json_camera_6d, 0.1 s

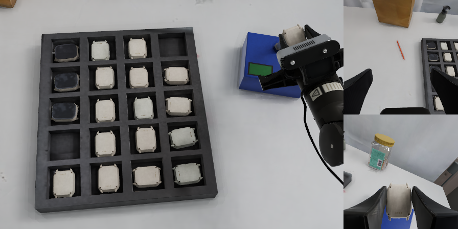R 212 -132 674, -14 -77 63, 93 -33 -19, 37. L -346 -26 477, -12 -34 93, 99 -11 9, 95. Camera 724, 5 -41 -91
{"right": {"position": [0.212, -0.132, 0.674], "rotation": [-0.352, -0.555, -0.754, 0.926, -0.326, -0.192], "gripper": 0.037}, "left": {"position": [-0.346, -0.026, 0.477], "rotation": [-0.068, -0.934, -0.351, 0.990, -0.107, 0.092], "gripper": 0.095}}

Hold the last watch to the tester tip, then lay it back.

{"right": {"position": [0.178, -0.125, 0.647], "rotation": [-0.288, -0.595, -0.750, 0.930, -0.360, -0.071], "gripper": 0.026}, "left": {"position": [-0.346, -0.026, 0.477], "rotation": [-0.068, -0.934, -0.350, 0.990, -0.107, 0.093], "gripper": 0.095}}
